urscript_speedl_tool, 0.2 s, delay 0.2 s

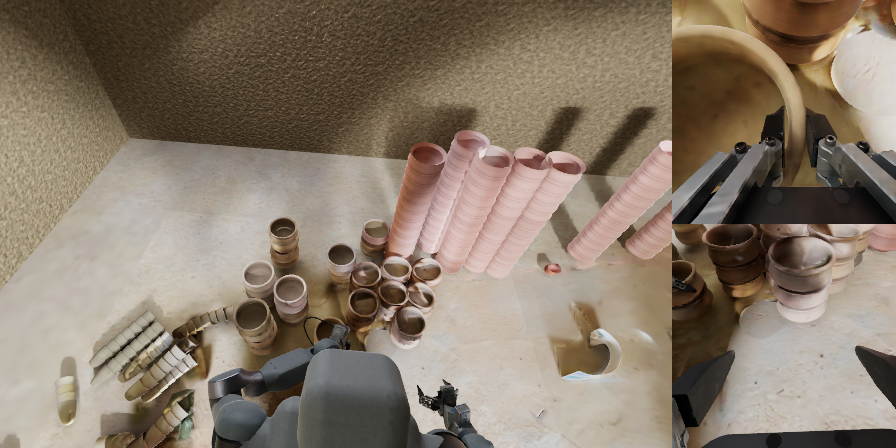R 393 1312 366, -17 57 80, 98 1 20, 101. L 86 1440 579, 27 82 51, 91 -4 -42, 15. Camera 1547, 2 75 66, 100 -3 0

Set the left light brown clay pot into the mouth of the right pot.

speedl(in_tool([0.000, 0.000, 0.000, 0.00, 0.00, 0.00]), a=5) # right
rq_move(0) # right
speedl(in_tool([-0.002, 0.001, 0.003, 0.00, 0.00, 0.00]), a=5) # left
rq_move(255) # left
